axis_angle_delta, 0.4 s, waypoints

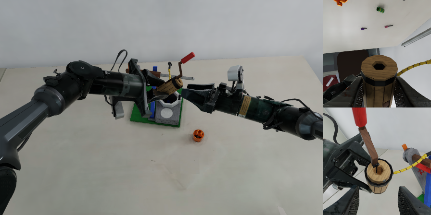R 353 -65 267, 46 88 -8, 73 -43 -53, 46. L 370 9 256, 27 -80 -53, 96 21 18, 36. Camera -2 27 714, 56 -3 -83, -5 -100 0

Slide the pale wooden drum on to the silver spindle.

right position: 1.9 3.7 -0.3; rotation: -0.31 0.95 -0.01 0.6; gripper: 4.6
left position: 0.0 0.0 0.0; gripper: 2.4
